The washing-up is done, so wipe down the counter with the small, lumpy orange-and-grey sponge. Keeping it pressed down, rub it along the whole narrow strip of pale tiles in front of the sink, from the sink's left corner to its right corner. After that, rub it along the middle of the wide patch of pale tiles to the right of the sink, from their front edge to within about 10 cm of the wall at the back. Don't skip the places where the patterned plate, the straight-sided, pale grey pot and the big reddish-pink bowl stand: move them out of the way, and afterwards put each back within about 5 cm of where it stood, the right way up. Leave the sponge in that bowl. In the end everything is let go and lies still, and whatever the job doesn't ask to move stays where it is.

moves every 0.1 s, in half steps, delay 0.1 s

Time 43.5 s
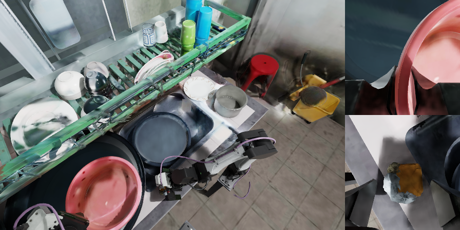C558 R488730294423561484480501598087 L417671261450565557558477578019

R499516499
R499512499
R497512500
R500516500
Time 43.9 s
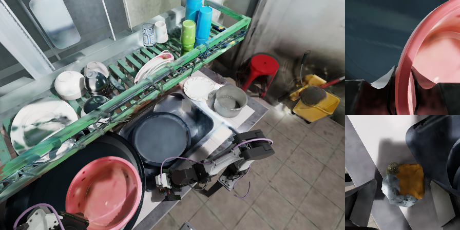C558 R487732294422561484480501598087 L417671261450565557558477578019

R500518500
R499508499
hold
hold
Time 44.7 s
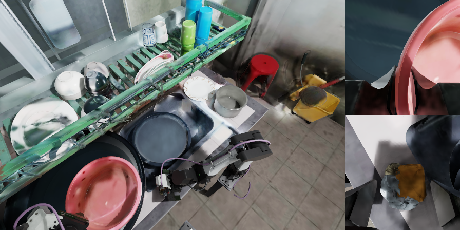C558 R487734294422560484480501598087 L417671261450565557558477578019

hold
R500500500500500500460
R501500501500500500460
R500500500500500500460
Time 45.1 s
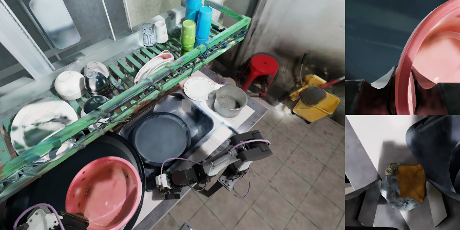C558 R487734294422560484480501598063 L417671261450565557558477578019

R500498500500500500460
R500498500500500500460
R500498500500500500460
R500486500500500500460
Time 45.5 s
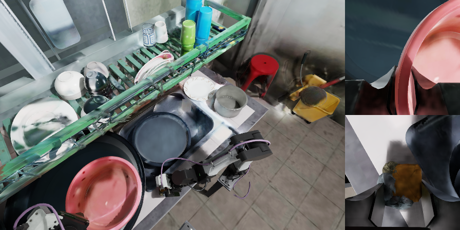C558 R487734294422560484480501598051 L417671261450565557558477578019

R500476500
R492462486500498503490
R482448473498498507490
R470454460497496511490
R461460457497496514490
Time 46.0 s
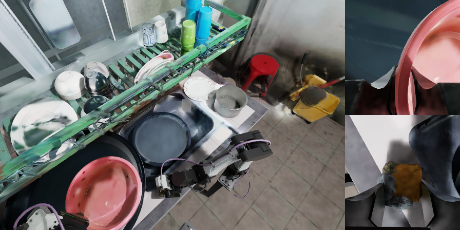C558 R487733292422560482478501598051 L417671261450565557558477578019

R464472468497500514490
R462486475497502511490
R462490481497502511490
R462484483495502513490
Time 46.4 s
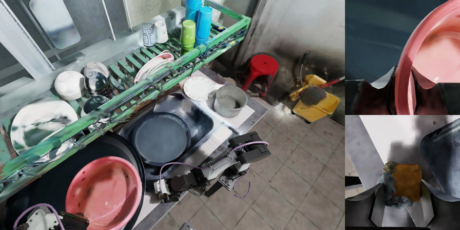C558 R485734288422559480476501597051 L417671261450565557558477578019

R462480486497502514490
R465484486497502511490
R466488488498502510490
R471488489497502508490
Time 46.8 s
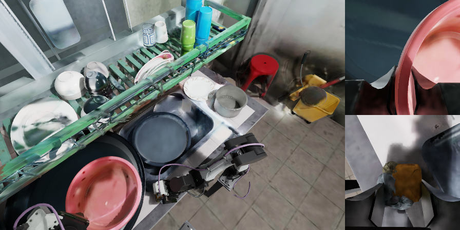C558 R483735287420557480476501597051 L417671261450565557558477578019

R475494491498502507490
R478498491500502506490
R479500492
R483500494
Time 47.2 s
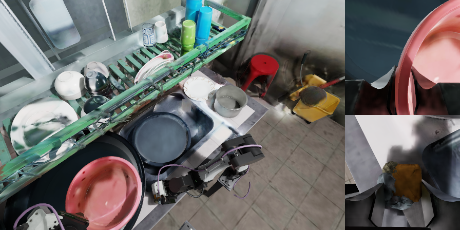C558 R481735286419554479476501597051 L417671261450565557558477578019

R487500495
R489500497
R490500496
R493500498
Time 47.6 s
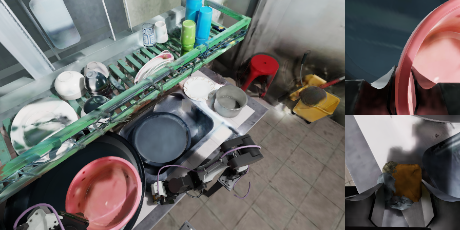C558 R480735285418553479476501597051 L417671261450565557558477578019

R496500498
R496500498
R496500498
R496500498
R496500498
R496500498
hold
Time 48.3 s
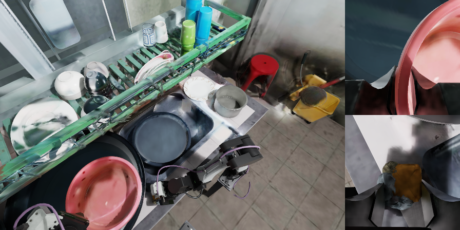C558 R479734285418553480477501597051 L417671261450565557558477578019

hold
hold
hold
R510514504502500493490
R517526506503500489490
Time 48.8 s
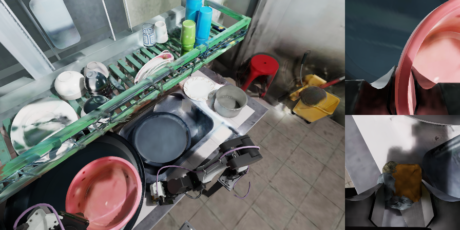C558 R479734285418553480477501597051 L417671261450565557558477578019

R532534519505500485490
R544542532506498480490
R565548551508494476490
R589556567509490472490
R596558575511490471490
R604564578511488468490
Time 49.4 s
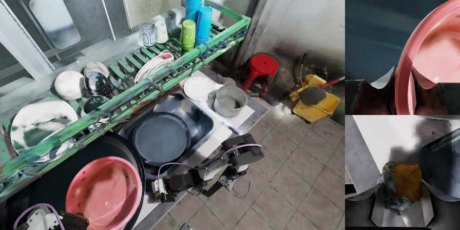C558 R482734289419554478476502597051 L417671261450565557558477578019

R608564576511486465490
R610566572511486465490
R618566572509488463490
R628568571508488462490
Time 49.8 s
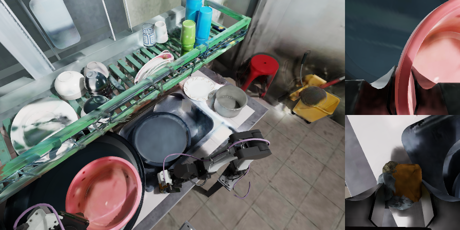C558 R488735298420556477473502596051 L417671261450565557558477578019

R615566554508490462490
R611568544508490462490
R618568543505490462490
R634566554504494460490
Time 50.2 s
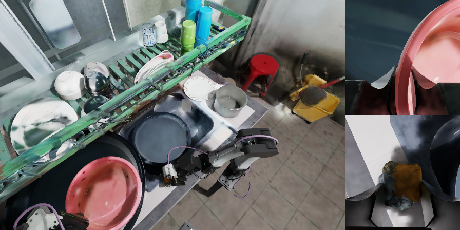C558 R494735306422558476471501596051 L417671261450565557558477578019

R623566546502496462490
R617568533502494462490
R624568534501496460490
R639566547501500460490
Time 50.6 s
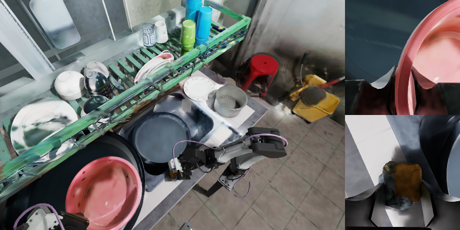C558 R501735313424560477472501596051 L417671261450565557558477578019

R628566536501500460490
R620568524500498462490
R622566524498500460490
R638564537495506463490
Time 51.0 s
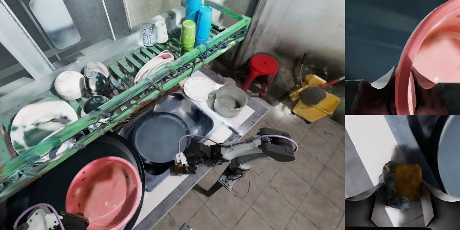C558 R508735320424562479474501597051 L417671261450565557558477578019

R627564526495504463490
R619566511495502463490
R619564511494504464490
R631558527491510467490
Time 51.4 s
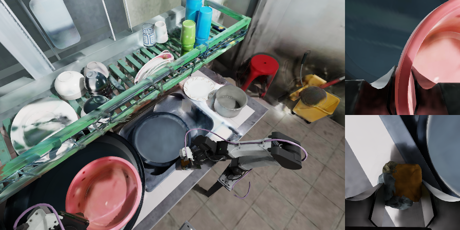C558 R516735328425564484480500598051 L417671261450565557558477578019

R623560519491510467490
R617558513489508469490
R614556510489506471490
R617550518491512476490
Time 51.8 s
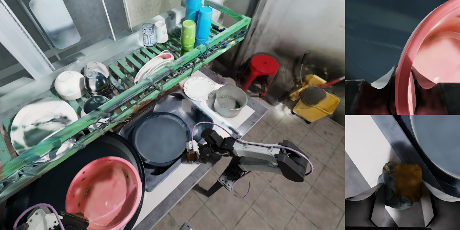C558 R525735337425565492489500599051 L417671261450565557558477578019

R614546518492512477490
R606542515493508479490
R599538517493508481490
R594530521495508483490
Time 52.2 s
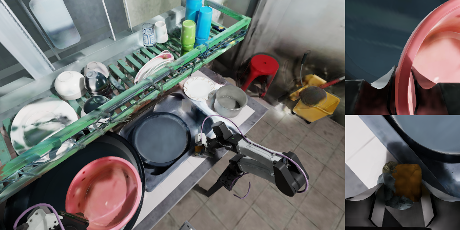C558 R537735348424565502501498600051 L417671261450565557558477578019

R591528523496508484490
R590526528498508486490
R587524528499506487490
R568522513500502489490
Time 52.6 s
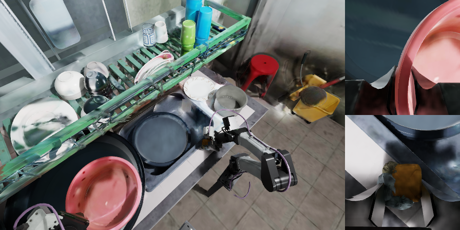C558 R548735358425566510511498599051 L417671261450565557558477578019

R568520516503502489490
R573522522503506489490
R573520527503510489490
R573518533503510489490
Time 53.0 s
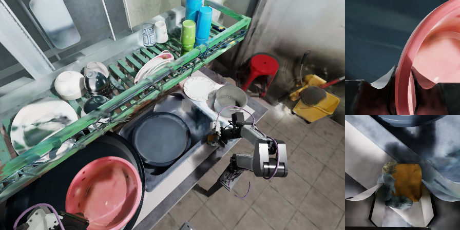C558 R557735365425565515518498598051 L417671261450565557558477578019

R574518534503510489490
R575518536506512486490
R580520537506514486490
R583520537505514487490
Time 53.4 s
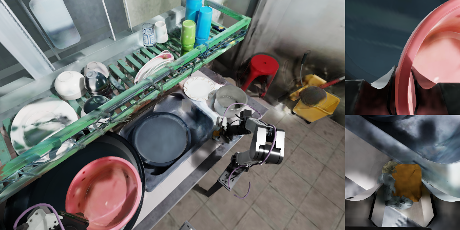C558 R565735372426563521527500596051 L417671261450565557558477578019

R580518535503514489490
R587518536503514489490
R588516535503516489490
R581516530502514490490
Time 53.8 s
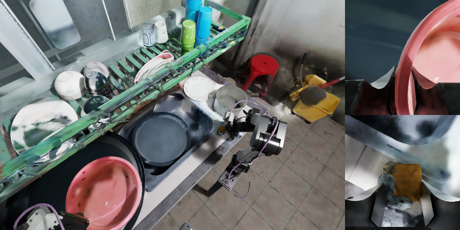C558 R575735379427562529537500593051 L417671261450565557558477578019

R574514526502512490490
R567514521500510492490
R562514516497510494490
R546512508499506493490
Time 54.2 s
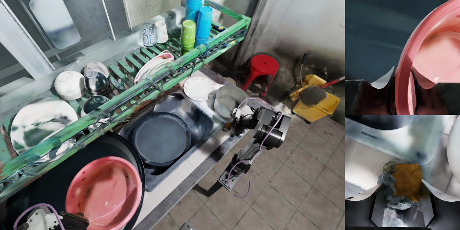C558 R585735385429561535545501589051 L417671261450565557558477578019

R537512504500506494490
R534510504500504494490
R532510502500504494490
R516500499501504501490
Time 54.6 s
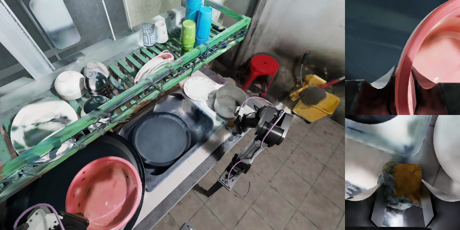C558 R589735388431561537548501588051 L417671261450565557558477578019

R499488493503502509490
R496488493501502507490
R495490491501502507490
R495490491500502508490
R495490491500502508490
R495490491500502508490
R495490489500502508490
R495490489500502508490
R493492490500502508490
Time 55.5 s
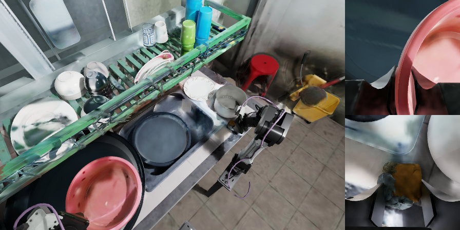C558 R591735389431562538549500587050 L417671261450565557558477578019

R492490488500500508490
R490490490500500508490
R490490490500500508490
R490492490498502510490
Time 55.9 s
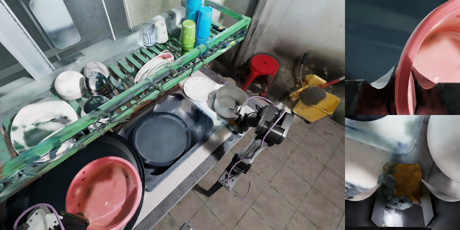C558 R591735389431562539549500587050 L417671261450565557558477578019

R490490490498502510490
R490488490498502510531
R490486490498502510531
R490486490498502510527
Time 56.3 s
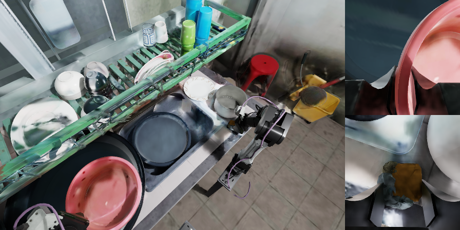C558 R591735389431562539549499587065 L417671261450565557558477578019

R489484488498502510500
R492468491498502510500
R497448494498502510500
R499426496498502510500
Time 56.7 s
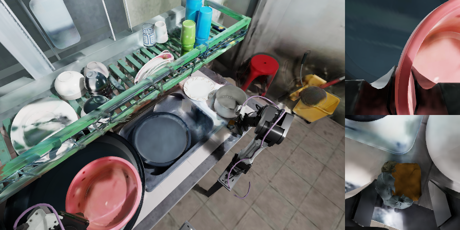C558 R591734390431562539549499587080 L417671261450565557558477578019

R495414491498500510500
R493412484494504508500
R496414479493506507500
R522420482486518502500
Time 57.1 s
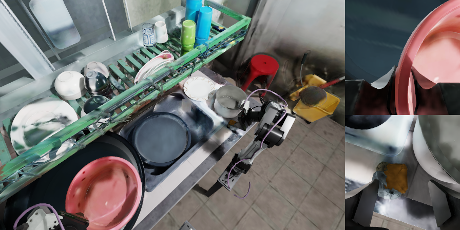C558 R594724393432562540549497587080 L417671261450565557558477578019

R544426486477528499500
R552434503473534495500
R548442515470536495500
R531458512472532499500
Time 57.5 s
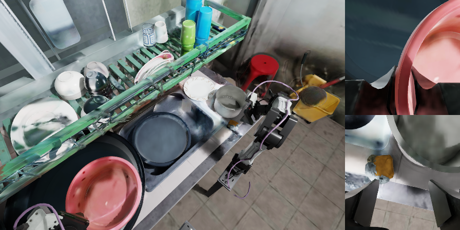C558 R604713397442567545559496581080 L417671261450565557558477578019

R521470525472532502500
R509480536470532504500
R506478552472532499500
R501484535479524501500
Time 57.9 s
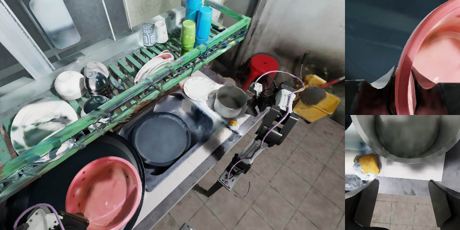C558 R610706405452574547570500571080 L417671261450565557558477578019

R500486541480528500500
R502488551482530498500
R503484569482532495500
R497486578482536495500
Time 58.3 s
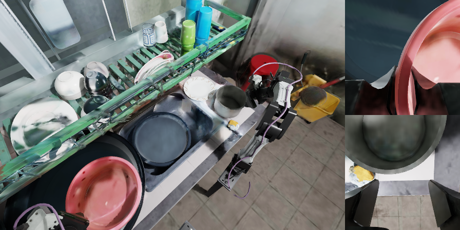C558 R611703414460579546578502562080 L417671261450565557558477578019

R497490572482538495500
R496496559483536497500
R498500535486528500500
R498506524486524500500
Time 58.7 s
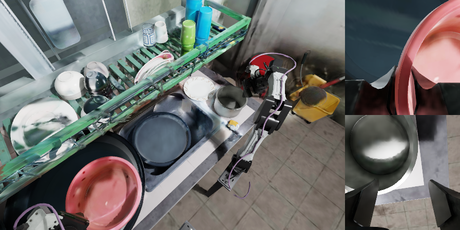C558 R611701427471583547586502550080 L417671261450565557558477578019

R498506521489522500500
R494508522489518500500
R490510518489514500500
R490508512490512501500
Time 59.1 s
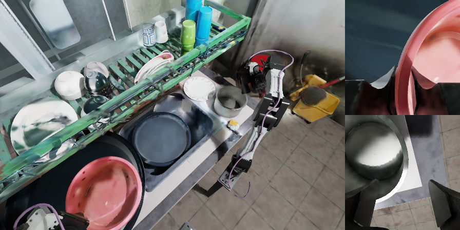C558 R612701432477585547591501542080 L417671261450565557558477578019

R491512505490510501500
R491516503491508503500
R491520503491506503500
R491522503494506503500
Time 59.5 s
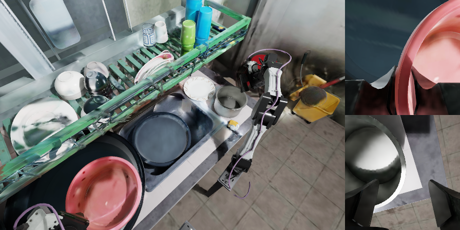C558 R612702435479586546593502538080 L417671261450565557558477578019

R491516503496504501500
R493510501
R493508501
R493508501
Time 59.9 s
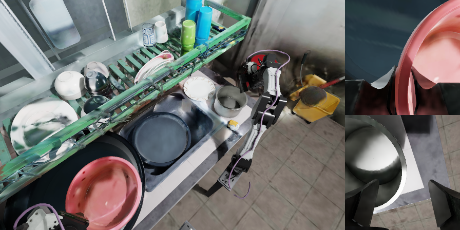C558 R612704435480587545593503536080 L417671261450565557558477578019

R493508501
R493508501
R493508501
R493508501
R493508501
R496508501
R499508501
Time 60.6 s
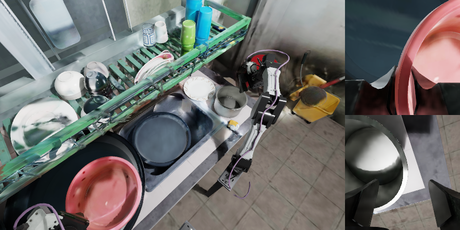C558 R611704435480587545593503536080 L417671261450565557558477578019

R500508500
R500508500
R500508500
R500508500
R500508500
R500506500
R500504500
hold
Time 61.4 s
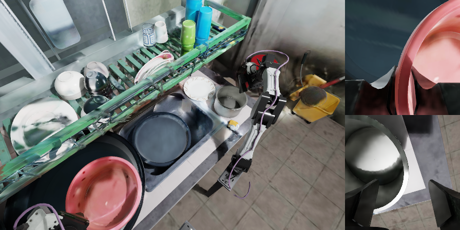C558 R611704435480587544593503536080 L417671261450565557558477578019

hold
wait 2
R498512504500500500476
R498524507500500500476
R497548511500500500485
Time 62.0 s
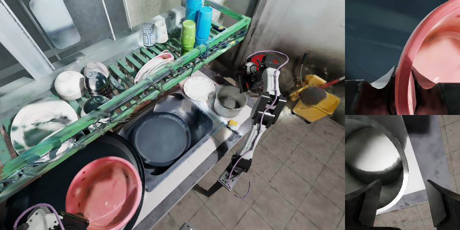C558 R611705435480587544593503536064 L417671261450565557558477578019

R495564515
R495568518
R498562521
R499550523
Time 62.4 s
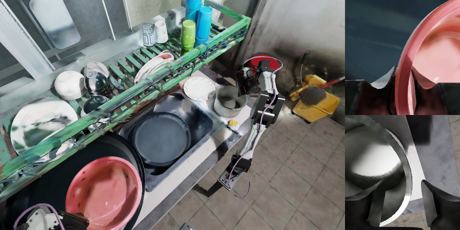C558 R609716435479588542593505536056 L417671261450565557558477578019

R501542521
R502530520
R501526516
R501522513
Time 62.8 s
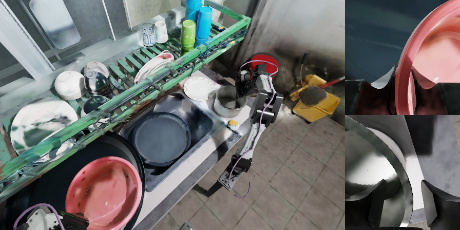C558 R609723437479588543593504536056 L417671261450565557558477578019

R501522510
R501522507
R501516507
R501502504
